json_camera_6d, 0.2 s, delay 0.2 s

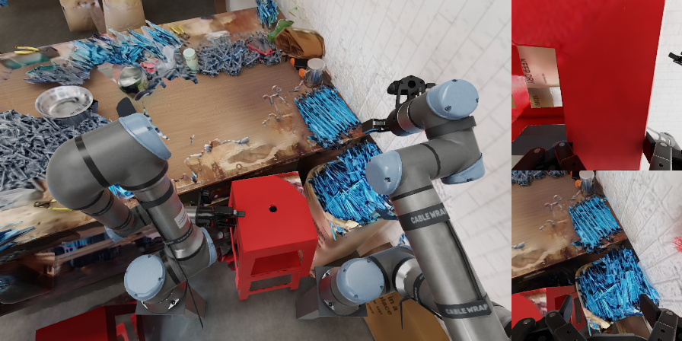R 368 -116 832, 0 6 100, 100 0 0, 87. L -43 174 1038, 100 4 0, 2 -51 -86, 75. Camera 1061, 2 -51 -86
{"right": {"position": [0.368, -0.116, 0.832], "rotation": [-0.003, -0.998, 0.056, 1.000, -0.004, -0.004], "gripper": 0.087}, "left": {"position": [-0.043, 0.174, 1.038], "rotation": [0.030, -0.859, 0.511, 0.021, -0.511, -0.860], "gripper": 0.075}}

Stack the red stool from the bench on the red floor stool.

{"right": {"position": [0.368, -0.116, 0.832], "rotation": [-0.003, -0.998, 0.056, 1.000, -0.004, -0.004], "gripper": 0.087}, "left": {"position": [-0.043, 0.217, 1.103], "rotation": [0.036, -0.857, 0.514, 0.018, -0.514, -0.858], "gripper": 0.035}}
